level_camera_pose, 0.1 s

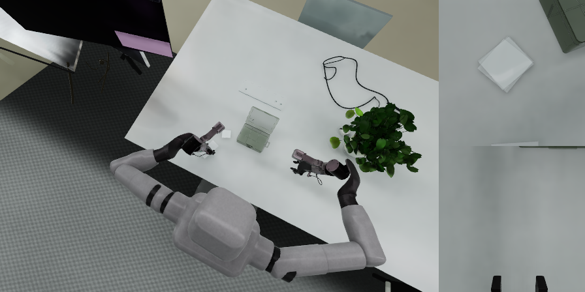R 393 1174 185, -42 88 21, 46 0 89, 32. L -57 1228 293, 28 94 18, 66 -6 -75, 46. Camera 1271, 0 97 24, 100 0 0
R598794296458588521546500589032 L486807323528594518566494425046

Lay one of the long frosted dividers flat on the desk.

R601793295458588521546500589032 L500807320522594526580498440041
